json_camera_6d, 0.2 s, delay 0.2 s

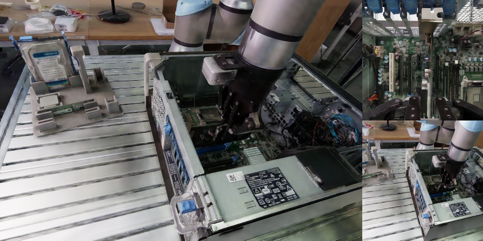R 98 20 420, -15 69 71, -27 -72 64, 16. Camera 415, 13 -69 -72
{"arm": {"position": [0.098, 0.020, 0.420], "rotation": [-0.950, 0.097, -0.296, -0.272, -0.720, 0.638], "gripper": 0.016}}

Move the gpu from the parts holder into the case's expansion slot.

{"arm": {"position": [0.097, 0.022, 0.425], "rotation": [-0.950, 0.099, -0.295, -0.273, -0.721, 0.637], "gripper": 0.001}}
